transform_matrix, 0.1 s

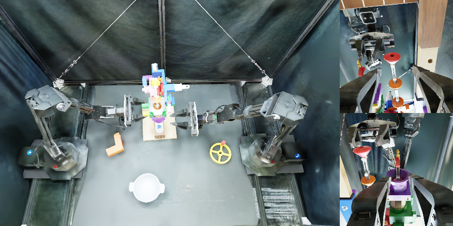R 126 -38 174, -4 100 -1, -100 -4 -1, 26. L 196 73 146, 8 -100 1, 99 8 7, 48. Camera -251 -6 1043, 43 -2 -90, -2 -100 2
right matrix: 0.012 -0.999 -0.041 0.126 -0.014 -0.041 0.999 -0.038 -1.000 -0.011 -0.014 0.174; gripper: 0.026
left matrix: 0.069 0.995 0.075 0.196 -0.008 0.076 -0.997 0.073 -0.998 0.068 0.014 0.146; gripper: 0.048

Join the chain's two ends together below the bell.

right matrix: 0.012 -0.999 -0.042 0.126 -0.014 -0.042 0.999 -0.038 -1.000 -0.012 -0.014 0.174; gripper: 0.025
left matrix: 0.064 0.996 0.064 0.190 -0.013 0.065 -0.998 0.073 -0.998 0.063 0.017 0.145; gripper: 0.049
